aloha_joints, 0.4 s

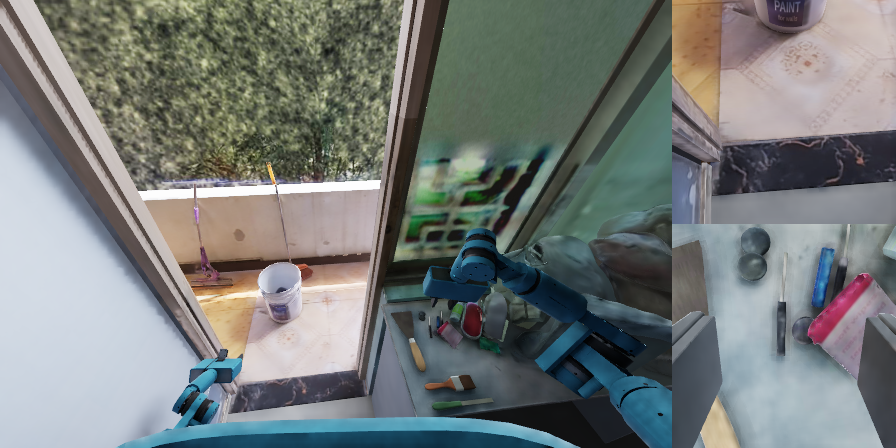R joints 151 -71 32 98 53 -110 -107, 494 -330 136, 18 -4 -98, -20 -98 0, 42. L joints -82 -93 99 -73 26 23 -26, 512 420 -215, 70 1 -71, 0 -100 -2, 72. Torso joints 373. Base. Camera 57 0 742, 82 -1 -57, -2 -100 -1
[-1.435, -1.630, 1.720, -1.269, 0.447, 0.396, -0.450, 1.00, 2.627, -1.231, 0.562, 1.716, 0.918, -1.925, -1.865, 0.58, 0.373, 0.000, 0.000, 0.000]

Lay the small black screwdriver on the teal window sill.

[-1.435, -1.630, 1.720, -1.269, 0.447, 0.396, -0.450, 1.00, 2.599, -1.257, 0.582, 1.646, 0.921, -1.915, -1.894, 0.37, 0.373, 0.000, 0.000, 0.000]
